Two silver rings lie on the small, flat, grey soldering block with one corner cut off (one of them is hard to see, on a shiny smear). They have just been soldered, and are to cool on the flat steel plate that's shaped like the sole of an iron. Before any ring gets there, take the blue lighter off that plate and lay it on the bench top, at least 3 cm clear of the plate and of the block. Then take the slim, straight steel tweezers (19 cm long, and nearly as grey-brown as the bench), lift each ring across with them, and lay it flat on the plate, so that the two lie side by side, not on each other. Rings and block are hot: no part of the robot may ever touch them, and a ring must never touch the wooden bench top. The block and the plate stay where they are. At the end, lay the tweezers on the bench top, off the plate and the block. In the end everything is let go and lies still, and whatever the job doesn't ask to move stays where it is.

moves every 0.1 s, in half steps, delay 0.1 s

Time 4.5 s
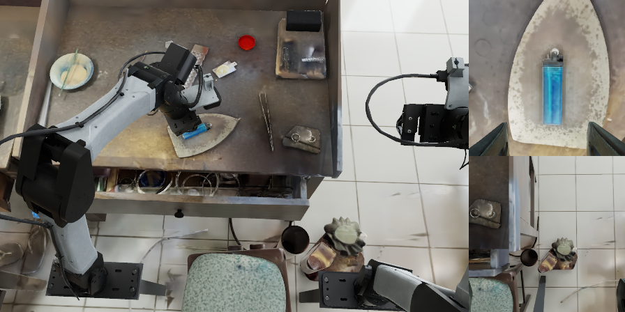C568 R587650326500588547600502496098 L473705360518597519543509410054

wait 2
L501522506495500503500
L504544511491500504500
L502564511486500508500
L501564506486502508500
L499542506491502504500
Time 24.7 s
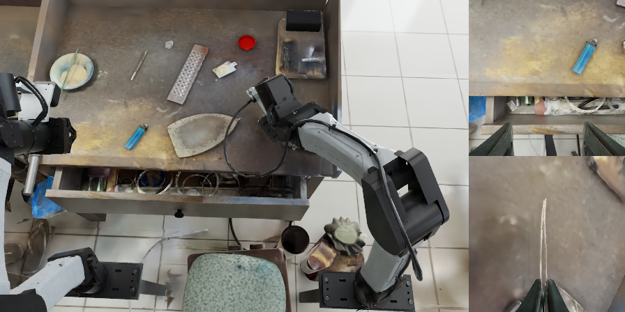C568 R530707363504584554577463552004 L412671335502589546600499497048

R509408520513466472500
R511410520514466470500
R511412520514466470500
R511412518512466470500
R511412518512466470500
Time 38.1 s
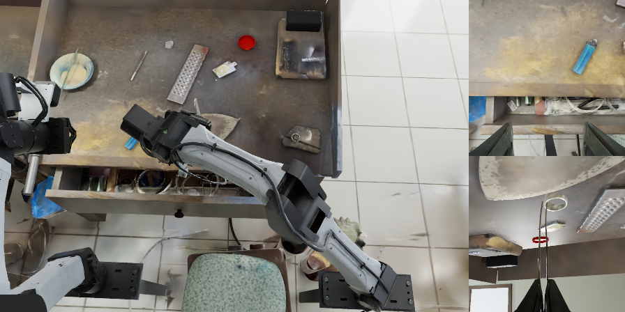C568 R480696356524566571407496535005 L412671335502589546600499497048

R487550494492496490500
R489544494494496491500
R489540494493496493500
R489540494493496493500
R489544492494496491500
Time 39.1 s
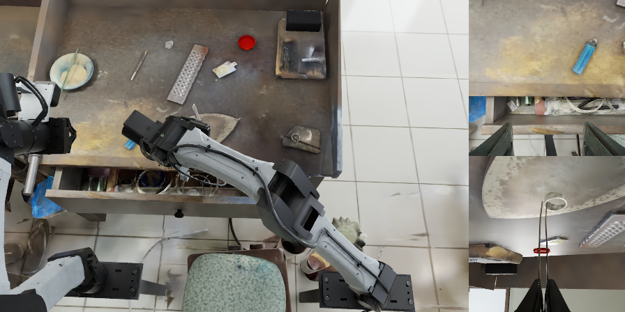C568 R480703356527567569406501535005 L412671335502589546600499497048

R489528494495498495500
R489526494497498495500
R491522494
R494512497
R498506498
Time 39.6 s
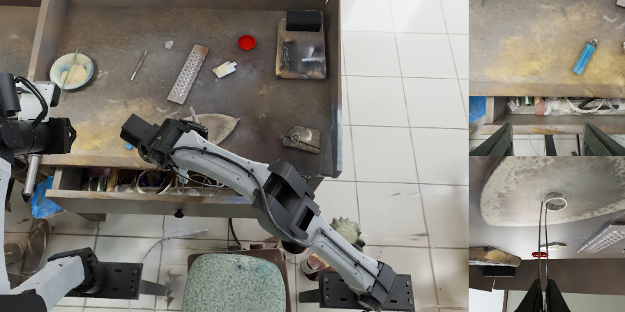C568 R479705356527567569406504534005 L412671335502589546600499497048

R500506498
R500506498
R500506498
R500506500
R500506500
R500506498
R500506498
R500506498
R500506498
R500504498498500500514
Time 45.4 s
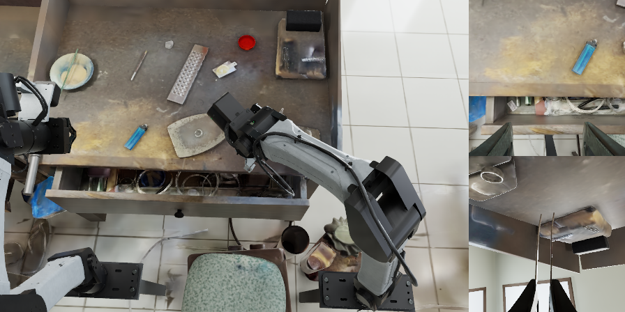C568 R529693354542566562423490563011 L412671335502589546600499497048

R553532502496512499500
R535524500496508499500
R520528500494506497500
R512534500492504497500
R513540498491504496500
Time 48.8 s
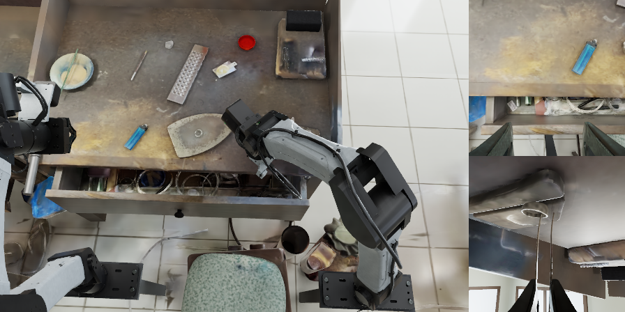C568 R538707353551568552428502569011 L412671335502589546600499497048

R494504499
R494500499
R494500499
R494500499
R492500499
R494500499
R496500499
R496500499
R496500499
R496500499
R496500499
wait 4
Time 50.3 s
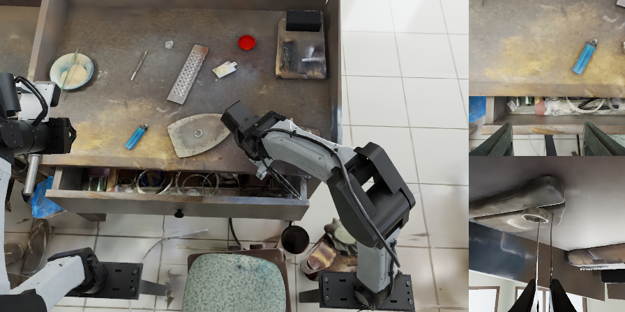C568 R538708352552568552427503569011 L412671335502589546600499497048

hold
R500500500500500500495
R500500500500500500495
R500500500500500500495
R500500500500500500495
R500500500500500500495
R498484502504500503507
R497470504507500505500
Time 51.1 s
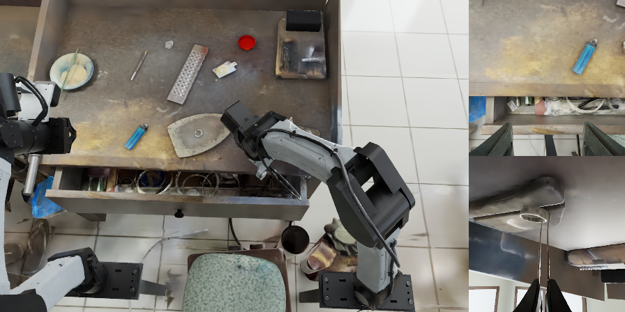C568 R538708352552568552427503569006 L412671335502589546600499497048

R497456504511500508500
R497442506514500511500
R497442506514500511500
R497450504513500508500
R497462504509500506500
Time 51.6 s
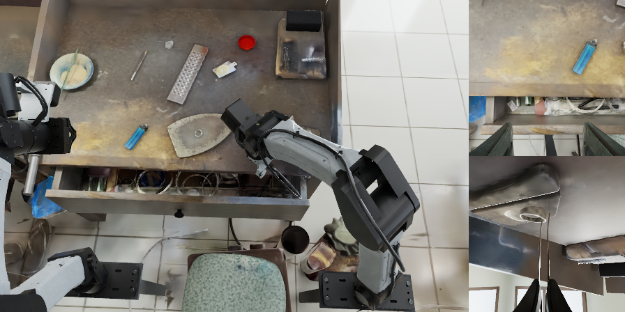C568 R537705353550568554427500569007 L412671335502589546600499497048

R500468502507500505500
R499468504507500505500
R499468504507500505500
R500472502507500505500
R502480502
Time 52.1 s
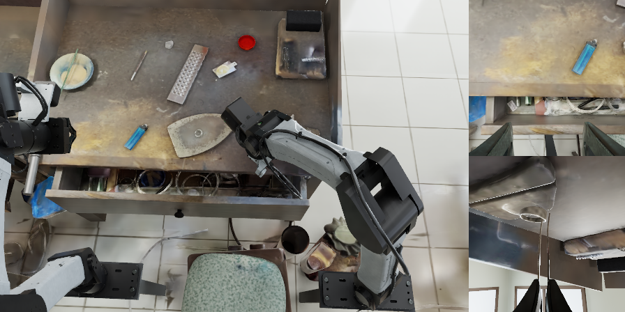C568 R537703353549568555427497568007 L412671335502589546600499497048

R502490502
hold
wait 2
R485480503506498503500
R469456504509494508500
R440454507509488508500
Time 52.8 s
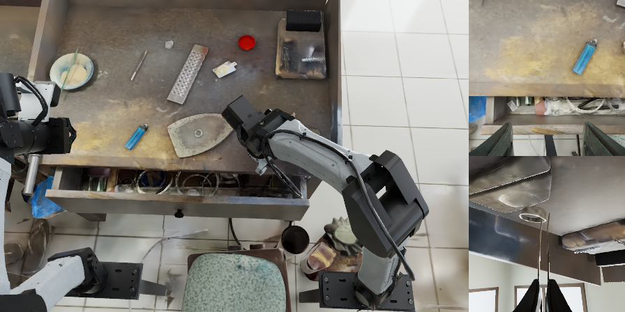C568 R536700353547567557427494568007 L412671335502589546600499497048

R419460509507484505500
R430480505502486500500
R430500505497486495500
R428520505492486490500
R436526505492486490500
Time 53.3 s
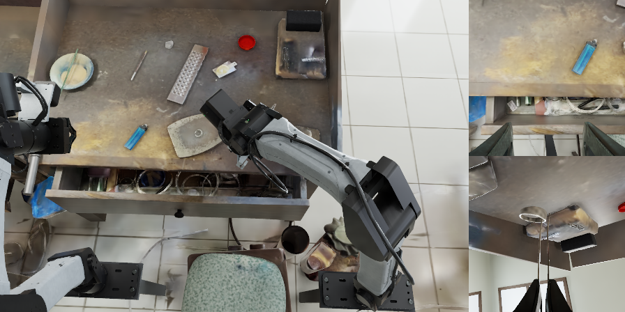C568 R521690356537566565421485560007 L412671335502589546600499497048

R430524505494486491500
R426522507494484491500
R434526506496486491500
R432530504494486491500
R426532505494484491500
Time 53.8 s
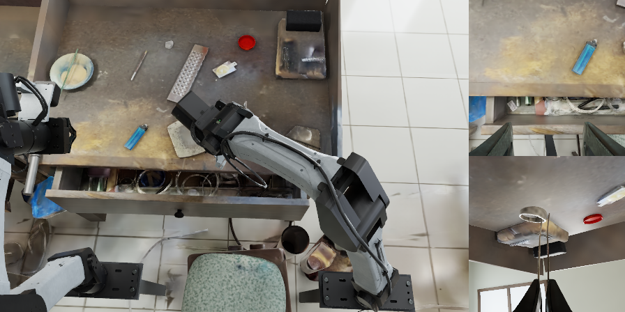C568 R507690357532566568415488552007 L412671335502589546600499497048

R438532505494488491500
R435538500494486491500
R428538503494484491500
R441538501494486491500
R443550500490486488500
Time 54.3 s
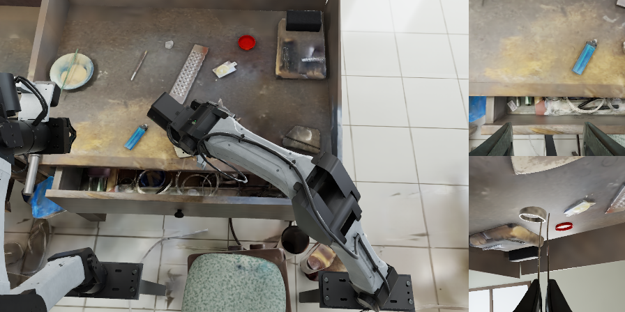C568 R493691359526565571411488544007 L412671335502589546600499497048

R447556500490488488500
R455556500490490488500
R472566495488494488500
R487568494488496488500
R493568495490498488500
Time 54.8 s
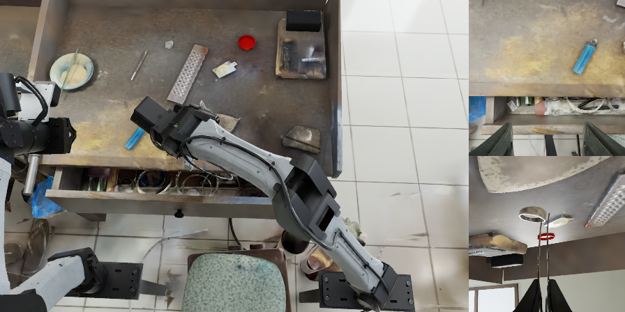C568 R485696360524566571408492539007 L412671335502589546600499497048

R497558493492498488500
R497554493492498488500
R499552492492498488500
R499556492490498488500
R499558492490498488500
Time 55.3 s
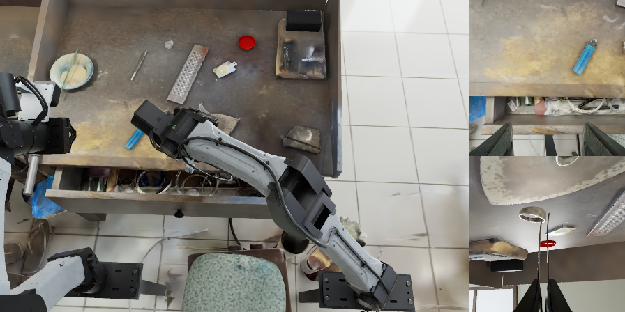C568 R485700360526567570408496538007 L412671335502589546600499497048

R499558492490498488500
R499556492492498488500
R499552494492498490500
R499548492492498490500
R499546492492498490500
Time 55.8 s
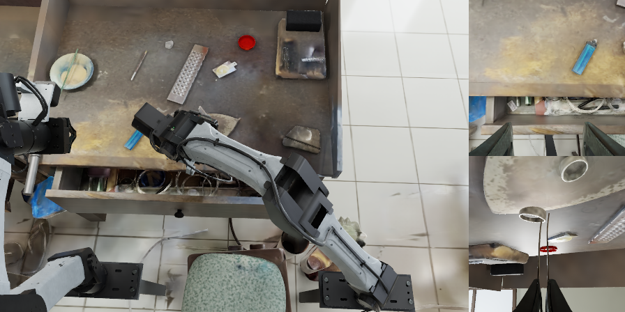C568 R485703360527567569408498538007 L412671335502589546600499497048

R499544492494498491500
R499542492493500493500
R499542492493500493500
R499542492493500493500
R499534494495500493500
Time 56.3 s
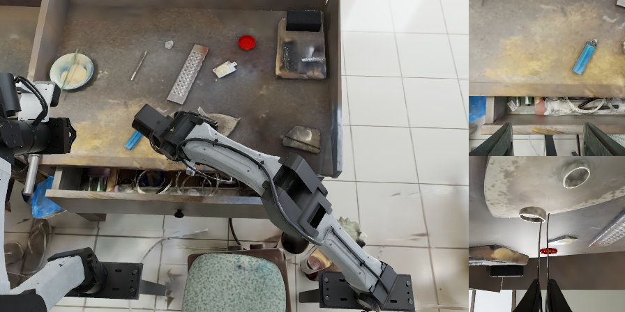C568 R485705360528567568407500538007 L412671335502589546600499497048

R499518496
hold
hold
hold
R500500500500500502514
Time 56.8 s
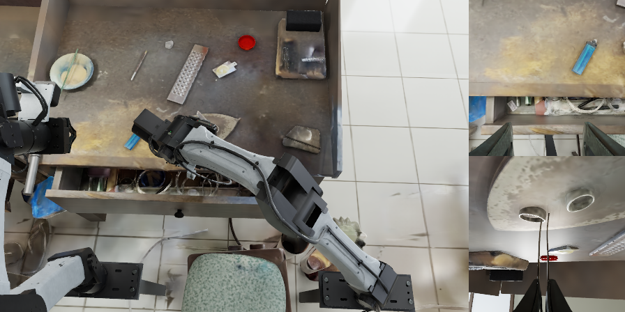C568 R484708359529568568407503537007 L412671335502589546600499497048

hold
R500500500498500500496
R502502500498500500491
hold
hold
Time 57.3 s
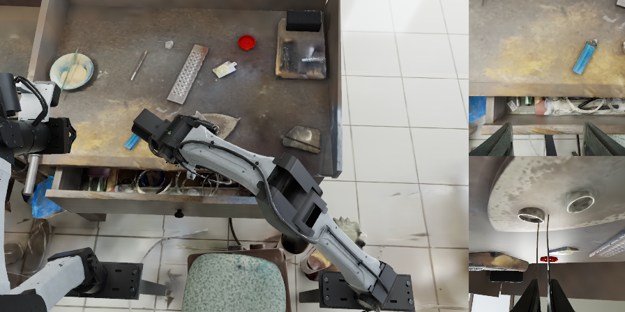C568 R484708359529568567407503537010 L412671335502589546600499497048

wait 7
R500480500504500503500
R498460502505500507500
R498440502508500512500
R498420502510500514500
R498402502513500519500
R499386504514500521500
R502386502515500519495
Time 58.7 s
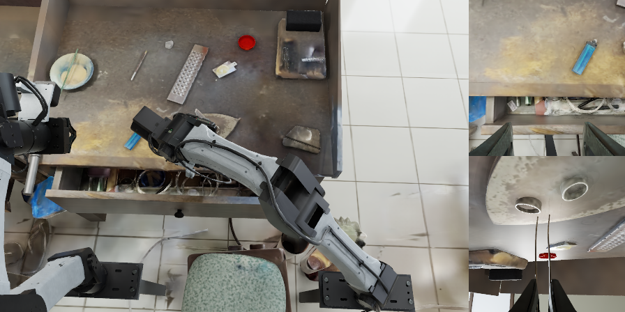C568 R484704359527568568407499537010 L412671335502589546600499497048

R504394501515500517495
R511422504513510527495
R519442508512520535500
R525458507510528543500
R533466510508532546500
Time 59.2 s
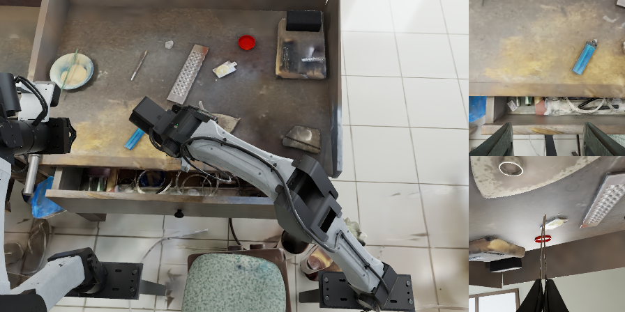C568 R483694359520567571410485540004 L412671335502589546600499497048

R538468513507536550507
R536466513509536550500
R532464512509536552500
R531466510509536552500
R533466510509536552500
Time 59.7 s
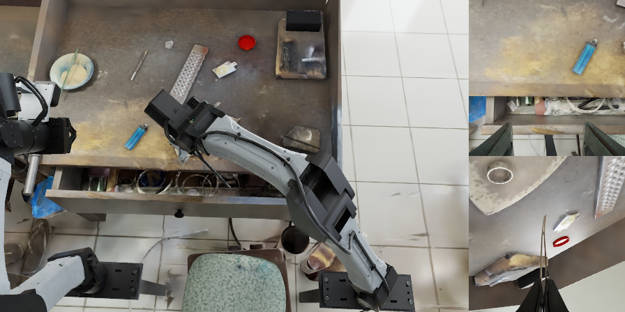C568 R488696361517571569427462556004 L412671335502589546600499497048

R533468510509536552500
R533468510509536552500
R533468508507536552500
R533468508507536552500
R533468510507538552500
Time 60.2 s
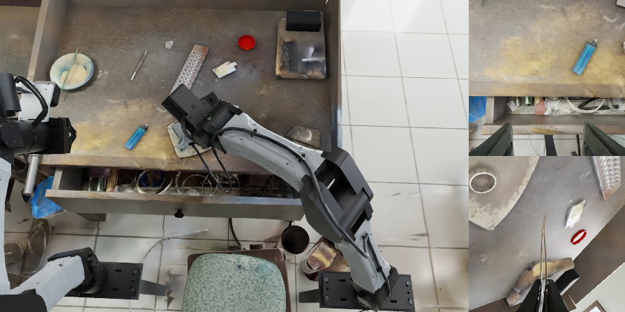C568 R493697363511573568453444568004 L412671335502589546600499497048

R531468510509538552500
R531468510509536552500
R531470508509536552500
R533468508507536552500
R533470508507536552500
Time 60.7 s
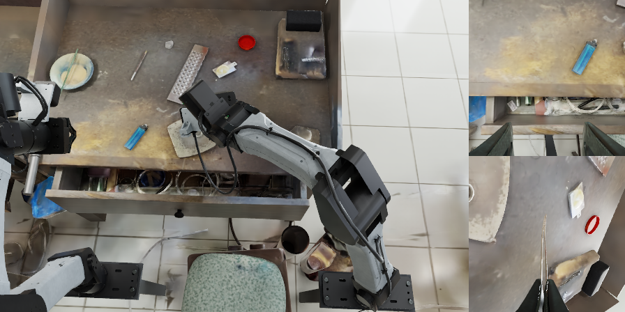C568 R497698365505573568486433573004 L412671335502589546600499497048

R531468510507536552500
R531470510507536552500
R531470510507536552500
R531470508507536552500
R531470508507536552500
